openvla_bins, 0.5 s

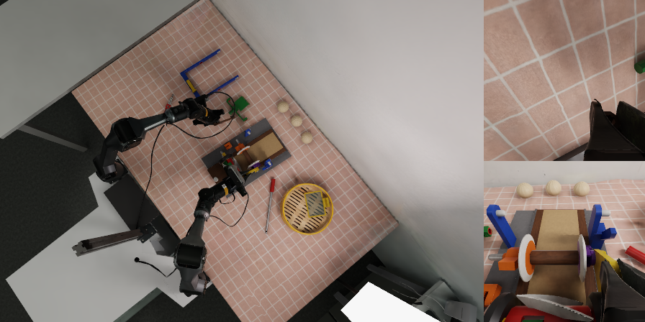R 25 53 1309, 72 -40 57, 56 82 -12, 8. L -120 -181 1390, 32 9 94, 91 -30 -28, 19. Camera 1400, 0 -14 -99

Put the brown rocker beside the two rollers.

128 128 128 128 128 128 0 131 168 117 91 105 102 0
